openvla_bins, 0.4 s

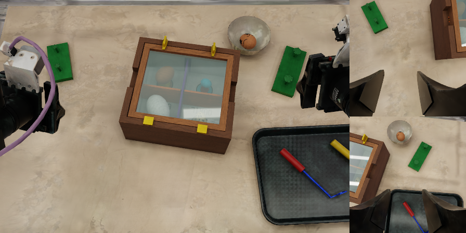R 277 -65 672, -11 -52 85, 99 -12 5, 59. L -269 -23 723, 20 -42 89, 97 23 -10, 60. Camera 855, 0 -40 -92

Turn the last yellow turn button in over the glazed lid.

128 129 128 127 128 128 169 128 128 128 128 128 128 169
